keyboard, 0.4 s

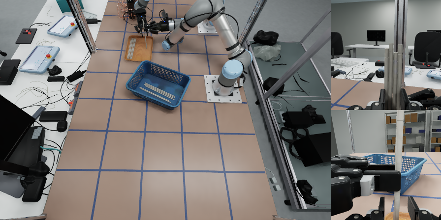R -125 872 1152, 21 14 -97, -98 5 -20, 35. L -117 826 1157, -98 5 -20, -20 0 98, 24. Camera 1024, 4 87 48, 100 -4 0

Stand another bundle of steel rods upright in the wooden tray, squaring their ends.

L> x23
